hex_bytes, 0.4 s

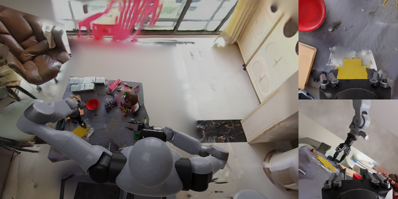R -147 1156 489, -97 -6 22, 21 -56 80, 36. L -491 1229 518, -1 100 0, 67 1 -74, 71. Camera 1291, 1 86 52, 100 -1 0

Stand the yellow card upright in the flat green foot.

80A7EC80A8408466A39A37FC80A9537F98087FB33B
